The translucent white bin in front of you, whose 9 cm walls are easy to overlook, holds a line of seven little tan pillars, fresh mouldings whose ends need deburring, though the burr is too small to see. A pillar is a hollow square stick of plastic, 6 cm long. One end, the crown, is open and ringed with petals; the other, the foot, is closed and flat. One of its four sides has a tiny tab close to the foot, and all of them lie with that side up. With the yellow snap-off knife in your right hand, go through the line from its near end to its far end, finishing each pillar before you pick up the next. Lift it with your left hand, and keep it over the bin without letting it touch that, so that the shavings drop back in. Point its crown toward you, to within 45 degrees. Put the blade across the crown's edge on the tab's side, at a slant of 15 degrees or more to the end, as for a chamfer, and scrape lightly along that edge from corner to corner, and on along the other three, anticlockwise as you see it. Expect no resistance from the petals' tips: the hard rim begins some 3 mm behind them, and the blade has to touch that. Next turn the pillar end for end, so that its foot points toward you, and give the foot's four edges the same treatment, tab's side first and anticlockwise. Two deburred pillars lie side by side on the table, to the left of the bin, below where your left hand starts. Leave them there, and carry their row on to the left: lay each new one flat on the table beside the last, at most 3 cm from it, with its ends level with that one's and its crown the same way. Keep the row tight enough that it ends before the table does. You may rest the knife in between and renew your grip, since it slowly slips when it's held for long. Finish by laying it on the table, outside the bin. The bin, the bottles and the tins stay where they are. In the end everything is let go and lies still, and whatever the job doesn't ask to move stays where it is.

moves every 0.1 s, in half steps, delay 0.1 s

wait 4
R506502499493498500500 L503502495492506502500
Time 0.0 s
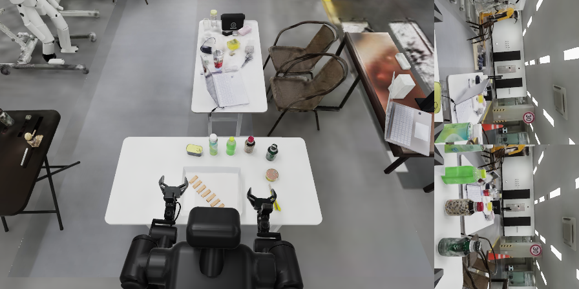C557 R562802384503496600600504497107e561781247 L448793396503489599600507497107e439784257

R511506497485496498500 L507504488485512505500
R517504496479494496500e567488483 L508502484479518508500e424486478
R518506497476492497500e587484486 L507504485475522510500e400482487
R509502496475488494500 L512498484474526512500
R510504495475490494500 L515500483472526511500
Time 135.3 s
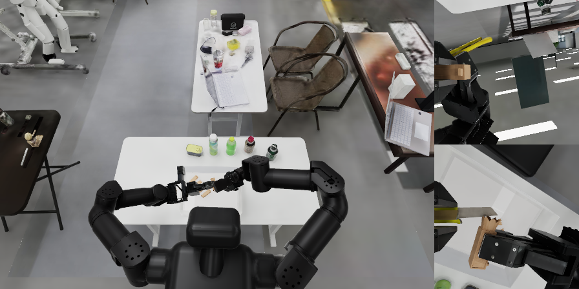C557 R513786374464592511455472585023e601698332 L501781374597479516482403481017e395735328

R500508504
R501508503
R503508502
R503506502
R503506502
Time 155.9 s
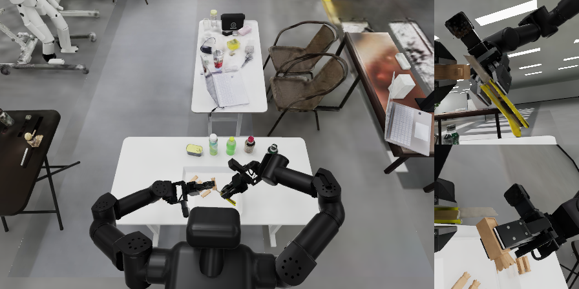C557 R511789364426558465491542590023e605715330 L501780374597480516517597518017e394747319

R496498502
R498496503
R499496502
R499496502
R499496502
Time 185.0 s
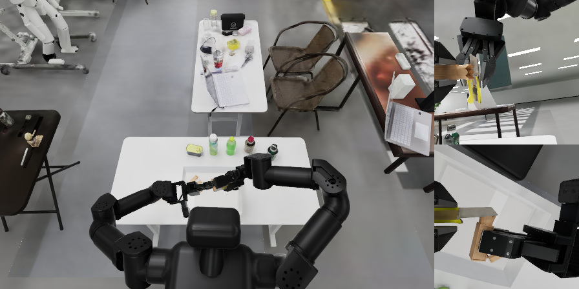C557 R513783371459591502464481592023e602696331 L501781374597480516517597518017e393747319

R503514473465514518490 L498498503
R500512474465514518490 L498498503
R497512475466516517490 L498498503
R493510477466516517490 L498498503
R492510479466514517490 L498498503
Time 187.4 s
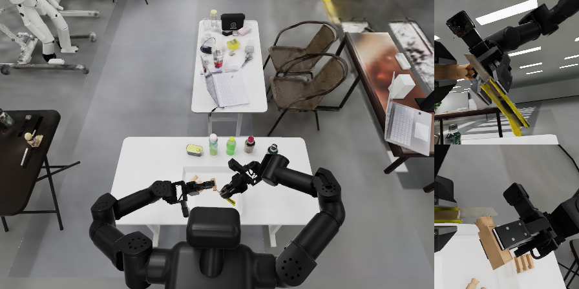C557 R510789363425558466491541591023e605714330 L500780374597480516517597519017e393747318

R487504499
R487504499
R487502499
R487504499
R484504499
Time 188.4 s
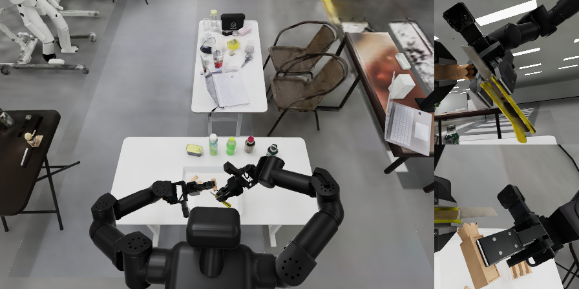C557 R505788358425558467491540591023e605714331 L501780374597480516517597518017e394747319

R504500486504504490490 L498502503458508492490
R504502490511508483490 L499502502412518485490
R503494488514508481490 L501502503399522484490
R503496488513508480490 L500504504401522485490
R503494488513508480490 L499506502408520485490
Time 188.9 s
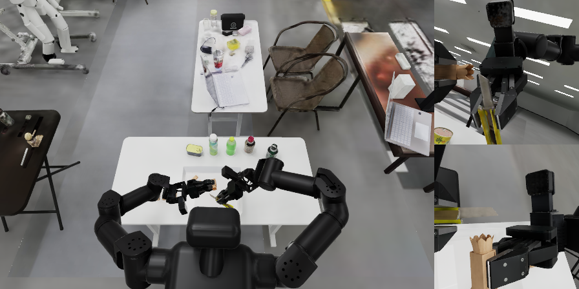C557 R506789356432570478503533594023e607710329 L501780374596479516526582449017e399748323

R501494491507504488490 L500508500444512491490
R500492493509502489490 L501512494449512494490
R502498497505502492490 L501502498455512493490
R500492493507502488490 L501506494435516490490
R504494498512508481490 L501502498420518488490
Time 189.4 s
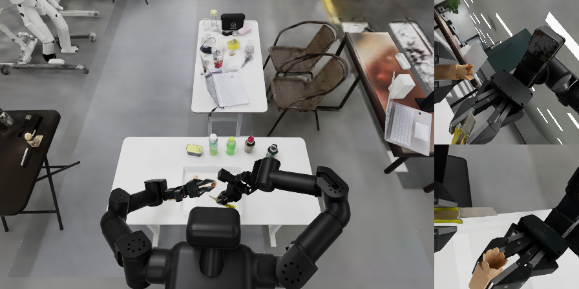C557 R507788356440579487512525596023e606705329 L500780376596479517525543413017e402749326

R500492496509502489490 L502506489434516489490
R500492500509502489490 L499508490425518488490
R501498498505504492490 L501504491449512492490
R498494499507502488490 L503496492439514488490
R503498502512506481490 L501498498411520484490e474464500
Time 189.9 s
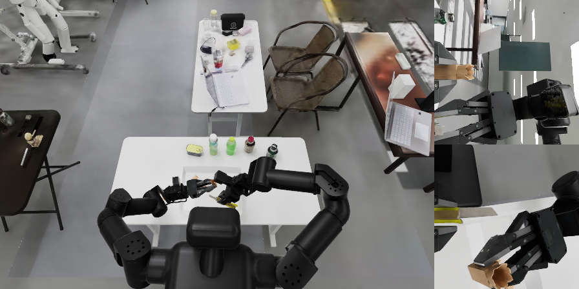C557 R508788357449586496519516597023e603701331 L500782375596480517514483402017e399745326

R501494503514506478490 L501494494398524481490e471456501
R501494503513506480490 L501490494400524483490
R500496504514508481490 L501488498401522481490
R500498504512506481490 L502486501401522481490
R499498502510504485490 L502488501401522481490
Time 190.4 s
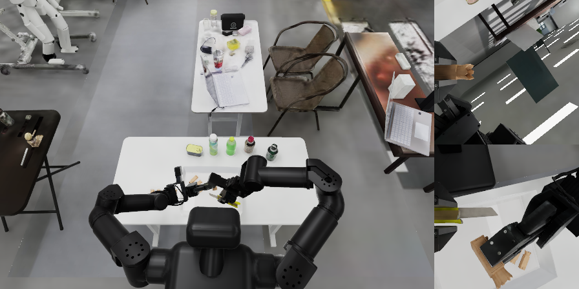C557 R509787358465593510528500596023e597697335 L501782373597480516488410459017e395737327

R498498503505502492490 L499490506447512491490
L501492506489504498490
hold
hold
hold
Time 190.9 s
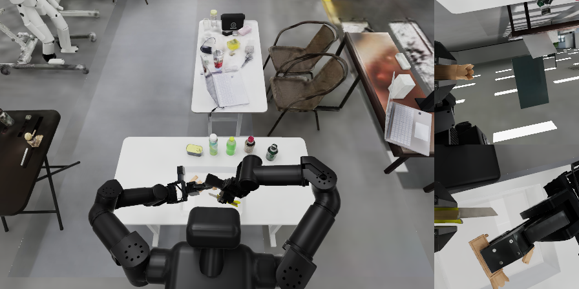C557 R508787359469594513529497596023e594695336 L501781374597479516482403481017e395734329

hold
R502498504
R505496510
R506496518
R506496518
R504496512
R503496511
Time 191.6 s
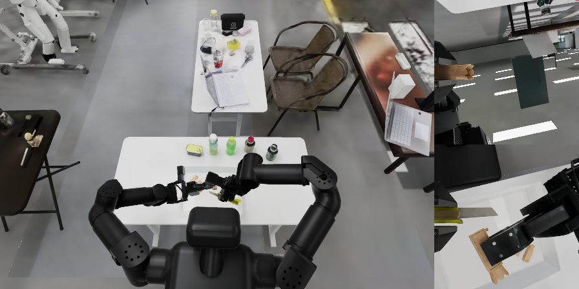C557 R509786361469594512529497596023e594695336 L501781374597479516482403481017e395734329

R503496514
R504496512
R503496511
R503496514
R503498511
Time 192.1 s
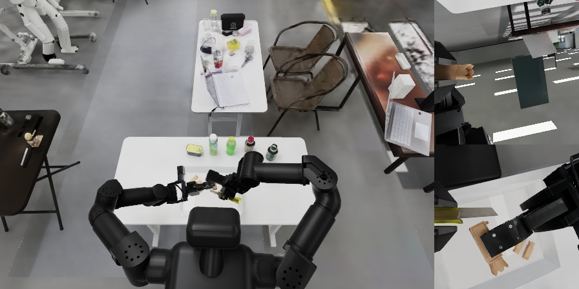C557 R510785364469594512529497596023e594694336 L501781374597479516482403481017e395734329

R501498506
hold
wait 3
R502504504502500501490
R503510507
R504514505
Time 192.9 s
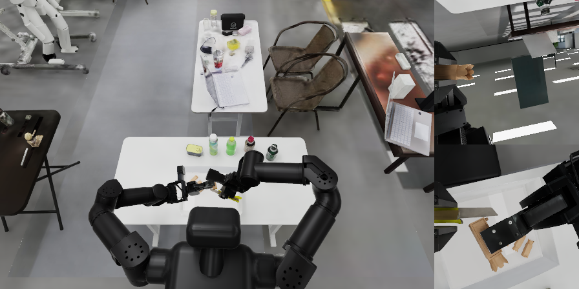C557 R510786364468594513528496596023e594695336 L501781375597479516482403481017e395734329

R505516503
R505516503
R507518504
R506518506504496505490
R505520508507492507490
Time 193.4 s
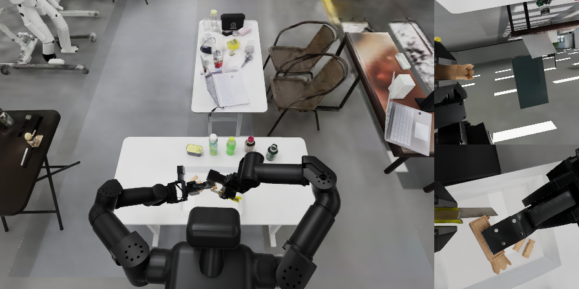C557 R510789365467593514527495596023e596697335 L501781375597479516482403481017e395734329

R505520503513486513490
R502518501519482519490
R500520488517480522490
R502520489518478521490
R503520492518478521490
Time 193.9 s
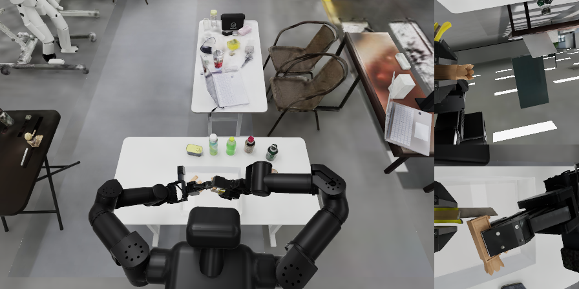C557 R509791368449583523511480597023e605704330 L501781374597479516482403481017e395734329

R503518495518478521490
R504518498516480519490
R503516502516480519490
R503514507518480521490
R504514509518480521490
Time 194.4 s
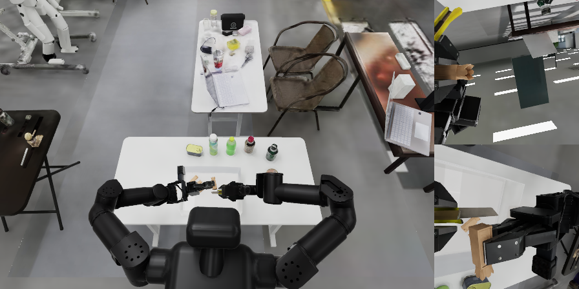C557 R508792370429566525496462592023e612711323 L501781374597479516482403481017e395734329

R501514510516480519490
R498512511516480519490
R500512504510488511490
R497510505506492506490
R491500506508490510490
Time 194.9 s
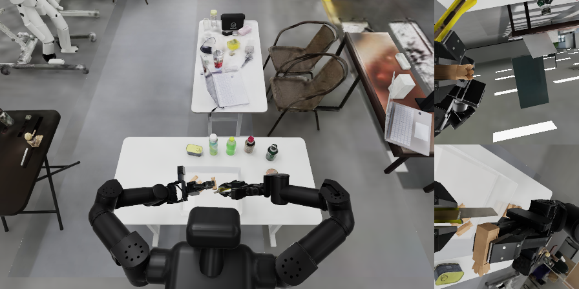C557 R508793373418553521489449585023e613717322 L501781374597479516482403481017e395734329

R493500507508490510490
R495502504502496504490
R493500503
R493498503
R493496503
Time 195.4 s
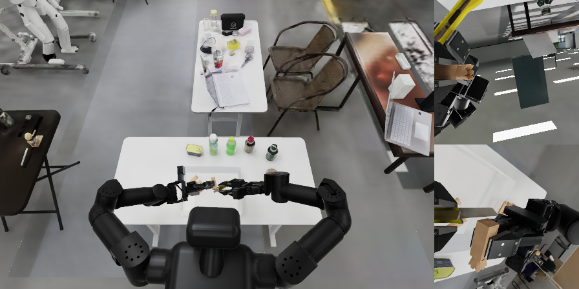C557 R507793374415549520488446583023e612719324 L501781374597479516482403481017e395734329

R493496503
R493496500
R494498501
R496498500
R497496501
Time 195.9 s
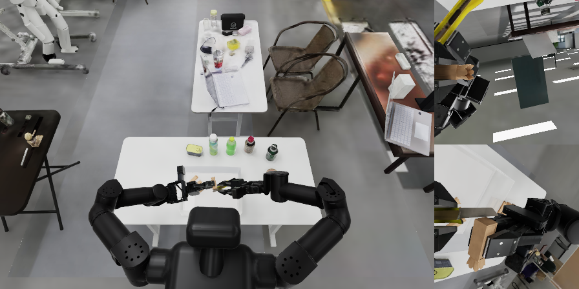C557 R506793375415549519488446583023e611719324 L501781374596479516482403481017e395734329

R497496501
R497496501
R497498501
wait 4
R502496501
R506496501
R512496503
R516496505
R519498507
R519498507
R524498508500500493490
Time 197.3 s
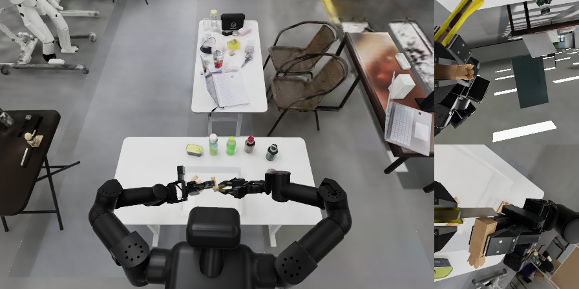C557 R508792375415549519487446583023e612717323 L501781374596479516482403481017e395734329

R526496507500500486490
R524498499500500474490
R521500489498500466490
R516496482497498463490
R515492483497496463490
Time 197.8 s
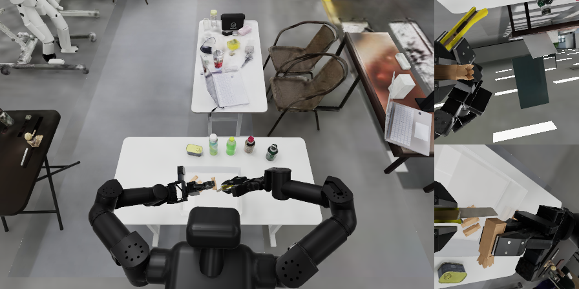C557 R513791374428567518476452584023e612710323 L501781374597479516482403482017e395734329

R512488489496496465490
R509486494497496463490
R505484496497496463490
R501482498497496463490
R499484506497496467490
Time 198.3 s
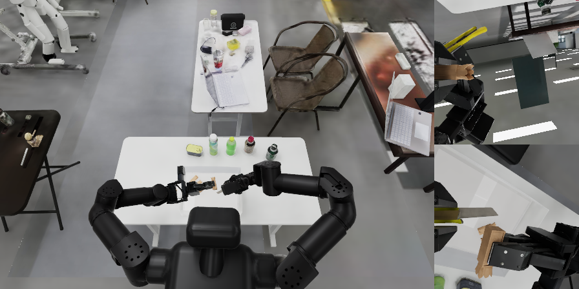C557 R515788373453587513461466585023e607699328 L501781374597479516482403482017e395734329

R496488510498496473490
R498496511501498484490
R497500508501498494490
R501506506
R502506504
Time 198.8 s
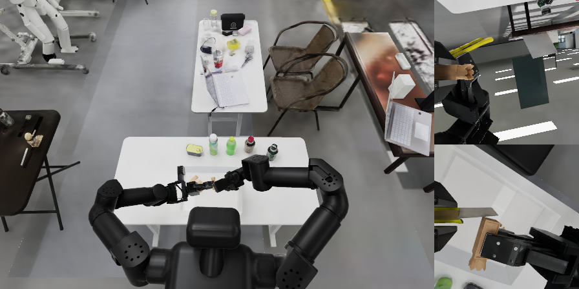C557 R513786375464592512455471585023e599693332 L501781374597479516482403481017e395734329

R503506502
R503506502
R503506502
R503506502
R503504502
R503504502
R503504502
R503502502
R503502502
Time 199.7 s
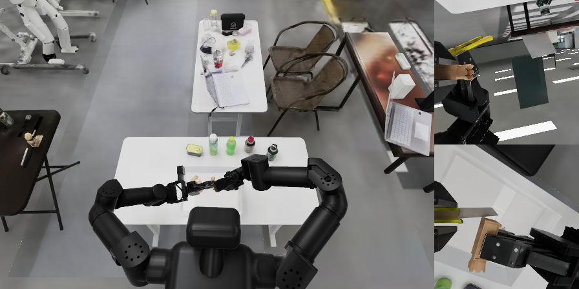C557 R514787375464593512455472585023e599693333 L501781374597479516482403481017e395734329

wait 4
R500496500
R498492499
R497488498
R495484497
R495480497
R494480499
R495482497494504506490
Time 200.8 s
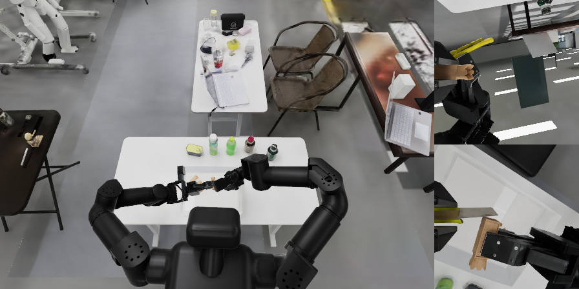C557 R514785375465593512455472585023e599693332 L501781374597479516482403481017e395734329

R494484494489506507490
R498494487478510512490
R501504479471514517490
R506512475468516518490
R503514473466514517490
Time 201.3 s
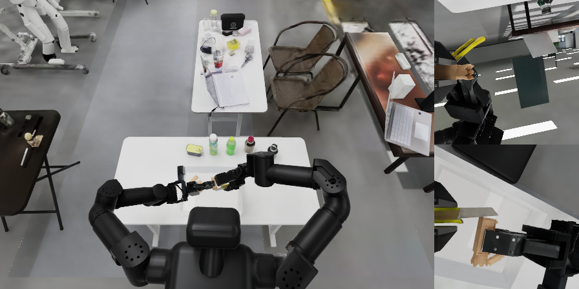C557 R514784371455589498466485593023e602696331 L501781374597479516482403481017e395734329

R499512476466514517490
R498510477466516517490
R495510478466516517490
R494510480466514517490
R491508480465514518490
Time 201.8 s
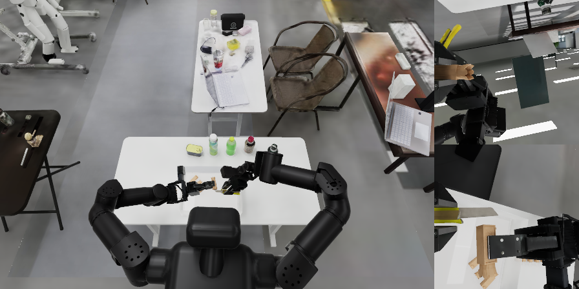C557 R513786366442579480480510597023e605703330 L501781374597479516482403482017e395734329

R490508482465516518490
R491508485466516517490
R491506485466514517490
R492504490472512515490
R492504495476510511490
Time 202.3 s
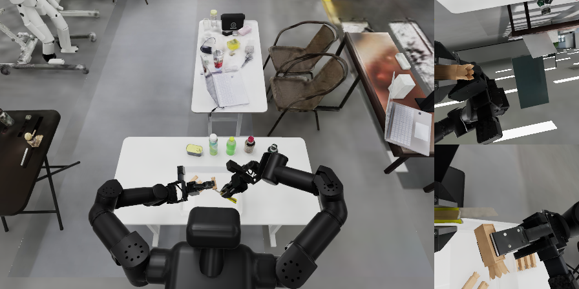C557 R511788364428562468490536593023e605710330 L501781374597479516482403481017e395734329

R494502499487504506490
R496502502
R496498502
R496498502
R497498501
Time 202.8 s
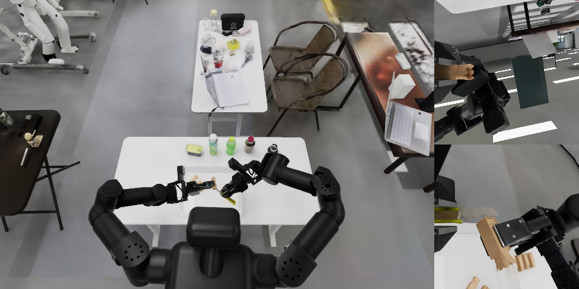C557 R511789365426558466491541591023e604713331 L501781374597479516482403481017e395734329

hold
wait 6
R496500500
R488500500
R487502499
R488504500
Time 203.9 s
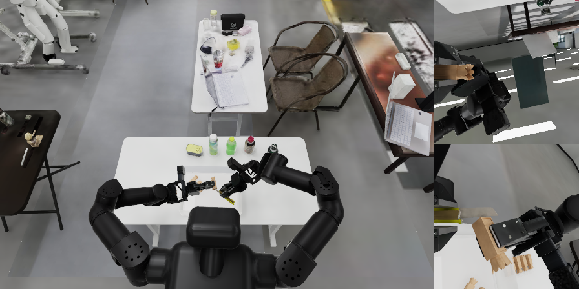C557 R509788364426558466490541591023e603713332 L501781374597479516482403481017e395734329

R488504500
R488504500
R488504500
R488504500
R493502489
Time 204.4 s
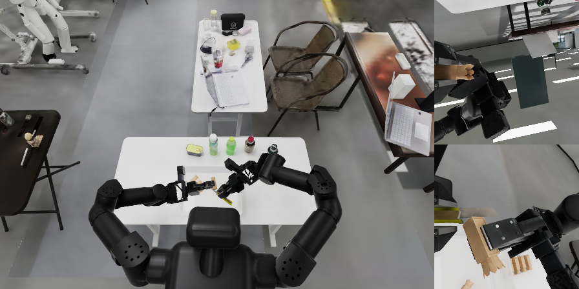C557 R506789364426558466490541591023e602713332 L501781374597479516482403481017e395733329

R497498479
R503492469 L487502502499500509490
R507488466 L476502501498500515490
R528492475499508494490 L455500507498498522490
R546496484497516489490 L446502507496498528490
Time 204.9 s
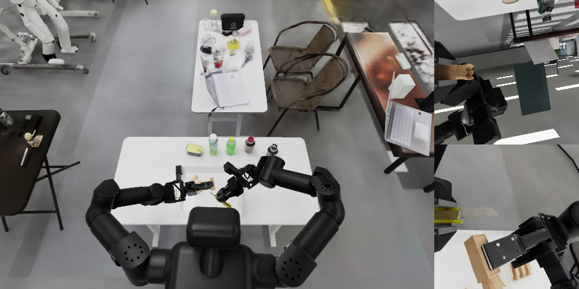C557 R507788358426559467492541591023e606712329 L497782373598489516492402484017e392730326

R564498492496520483490 L435502509496498526490
R572496493496520483490 L434502508497498524490
R563496497497518486490 L445504508497498520490
R563498501497518486490 L441504508499500516490
R570500506498518485490 L432510507498500518490
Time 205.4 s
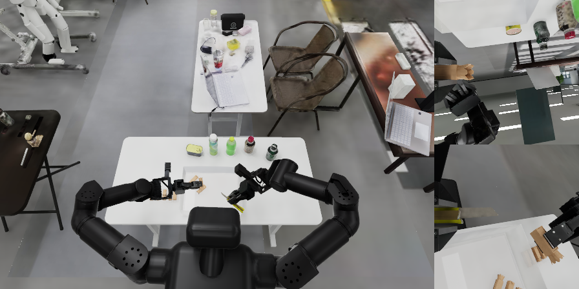C557 R522787356430567477513544589023e615707320 L483784373598509515511401487017e383722320

R575500509498518485490 L422512512498496522490
R570504513497518486490 L424512512499498521490
R567506518497518486490 L424514512498498518490
R567508518497518486490 L424518512498498518490
R546504512499512490490 L445512508499498513490
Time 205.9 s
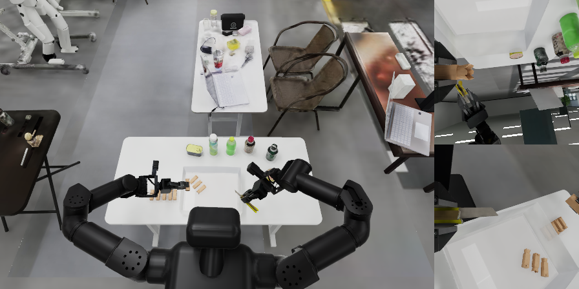C557 R539789360436576486532543584023e620705313 L464788374595527514528405490017e379718314

R544508516499512490490 L446514511499496513490
R555514522498516487490 L436520508498498518490
R564518526497518486490 L424524509497498520490
R544512516496512491490 L447514509499498513490
R543514518496512491490 L447516509500498512490
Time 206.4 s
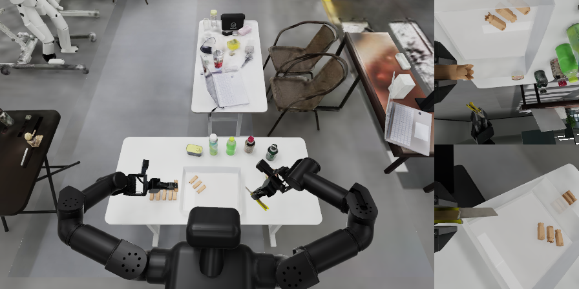C557 R551791364442581491546541579023e622705310 L450793375591539514540409492017e377716311

R551520525497516486490 L436524508498498515490
R559524530498518485490 L425528510497496520490
R538516519496512491490 L448518508499498513490
R538522519496512491490 L451520507499498513490
R545532523497514486490 L440528505498498515490
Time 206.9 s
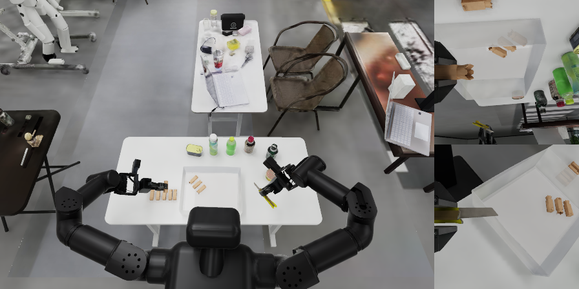C557 R562796371449586497559537572023e621705311 L437799376585551513552415495017e377715311

R552538526495516485490 L432534507497498520490
R534526517496512491490 L454524506499500513490
R534534517496512488490 L455526507499500513490
R540544523495516485490 L445534506498498518490
R543550525495518485490 L439540504496498521490
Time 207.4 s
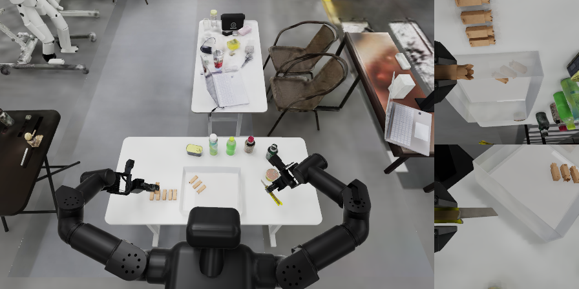C557 R573804378459591501572531562023e618706316 L423807377577563512564423496017e378715313

R540556523493520484490 L441544503495498523490
R538562522492524479490 L443548505496500526490
R524546510493516484490 L461532502496500518490
R516542508495516485490 L467532503497498520490
R520548513496522481490 L460540503496498526490
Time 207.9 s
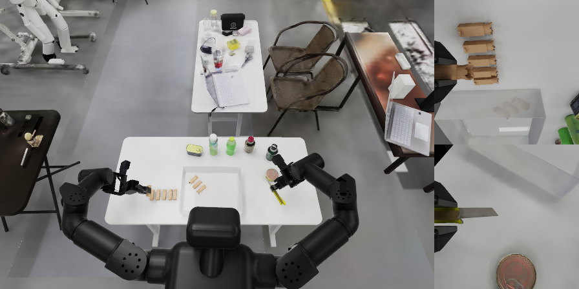C557 R581815384474596504586522546023e613711323 L411817377563577510577437499017e380716317

R516554508492524479490 L463542503495498527490
R513550506492526479490 L470540503495500530490
R508544503492526479490 L477536502495500530490
R507540500493526477490 L485532502495500527490
R503536499496520481490 L490528501495500527490
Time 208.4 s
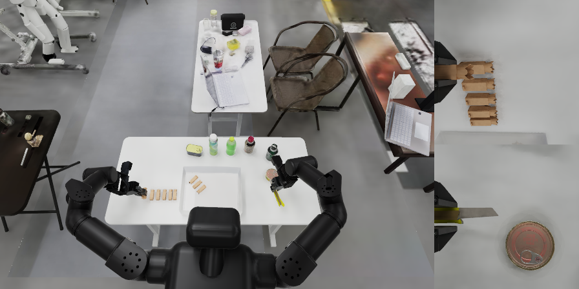C557 R584826386494600503597505523023e606716329 L403827378540591506591460502017e383717320

R501532498495516485490 L491526499495500527490e508510510
R501520498497510493490 L497514501498500515490e503510502
R501516498 L502512504499498513490
R503516499 L498514503496498521490
R501514498 L502510504498500515490
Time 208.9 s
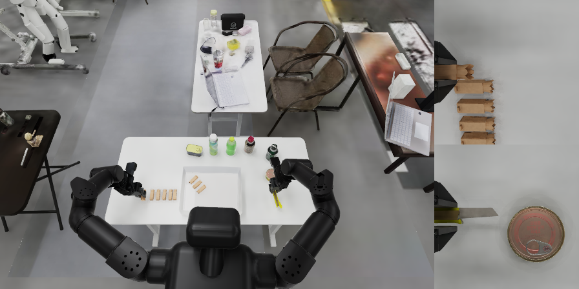C557 R585831386500600501599500515023e602720332 L401832377521598502598479504017e385718322

R500514496 L502508504498500518490
R502516497 L496512502497500524490
R502514497 L503508502498500515490
R500512496 L502508501499500513490
R502512497 L497512501497500517490
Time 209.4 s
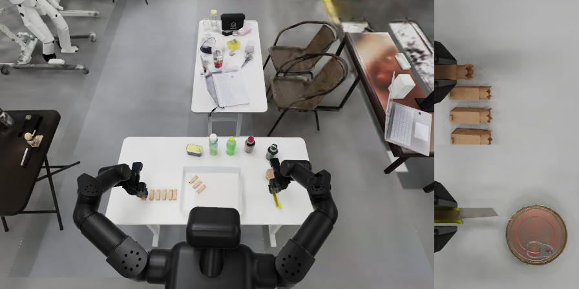C557 R584834387500600501599500515023e601722332 L400834377505600500600495504017e387719325

R503510495 L503508502498500511490
R503506495
R500504496
R500502496
R502502497
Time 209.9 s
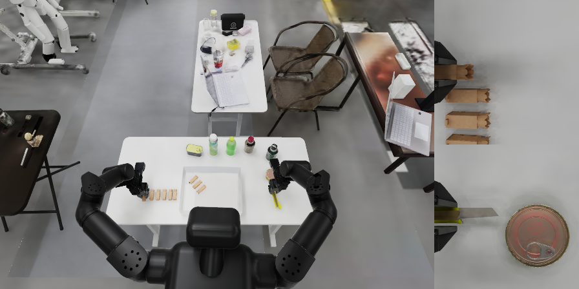C557 R585835386500600501599499515023e600723333 L401835377500600499600500504017e390720328

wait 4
R500512500 L498512511
R500524500498498499490 L498524522
R499528497 L499528521
R499526497 L500526512
R501522498 L500522504
R501518498 L500516500
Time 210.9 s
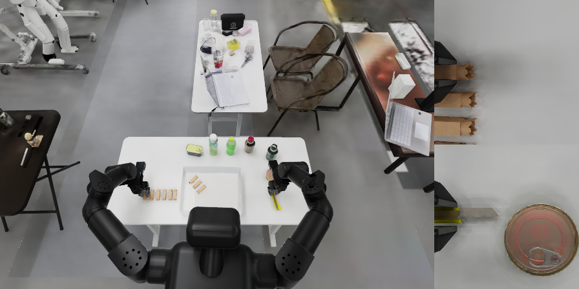C557 R585841386501600500599499516023e598726334 L401841381501600499600500504017e393723331

R500510500 L500510500
R500506500 L500506500
R500504500503500499514 L501504503498500499514
R500502500501500498514 L502502501498500499508
R501500498500500500512 L501502498499502502506
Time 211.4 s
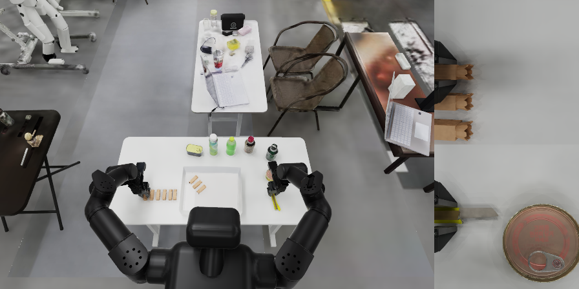C557 R585842386501600501599499516032e597727334 L401842381501600499600499505025e395724331

hold
hold
hold
hold
R500496500499502502507 L502474501
R500492500499502502507 L502448501
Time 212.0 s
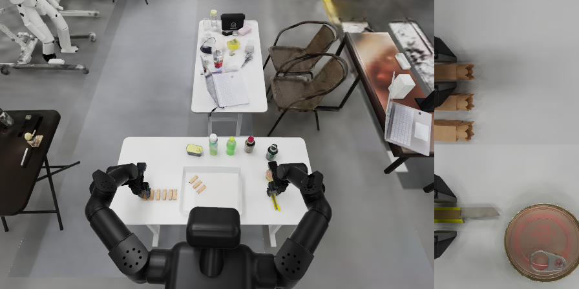C557 R585842386501600500599499516037e598727334 L401841381500600498600501503025e394723331

R502490501499500502505 L515432507501502498505
R502490501 L530428509502506497505
R502490501501502503500 L537428509502508497500
R502494501 L524450508
R501496503 L537464509501508498500
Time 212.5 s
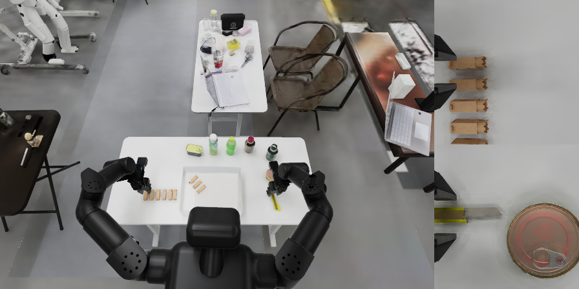C557 R585841385499600500599501515041e598726333 L405825382500600499600500499029e390715329

L554466508500510500500
L571462511501512498500
L550472510501510498500
L551480508501510498500
L563480509500512500500
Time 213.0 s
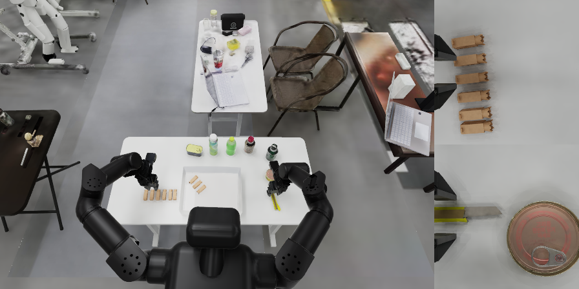C557 R585840386499600500599501515041e599726333 L417819383500600498600500491029e393712331

L578478511501514498500
L555482511501510498500
L553488509501508498500
L565488510500510500500
L578486511501514498500
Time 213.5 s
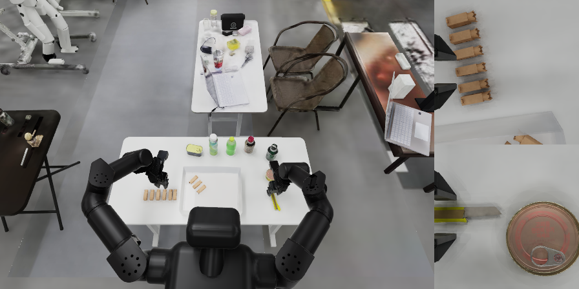C557 R585840386499600500599501515041e599726333 L433815385500600498598500482029e398710336

L552492507501510498500
L551494508500508500500
L565496510500510500500
L576496510501514498500
L572500509501514498500
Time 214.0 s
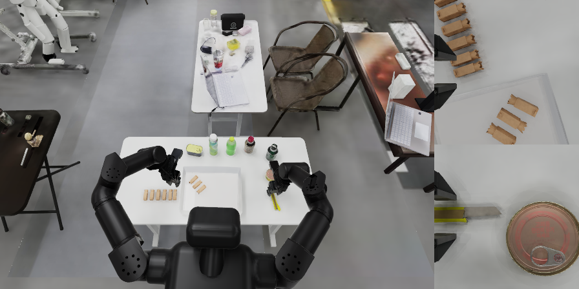C557 R585840386499600500599501515041e599726333 L449814387500600499596499472029e408710342

L574504510500514500500
L568504507500514500500
L568510507500516500500
L569514510500516500500
L551512506498512499500e539518513
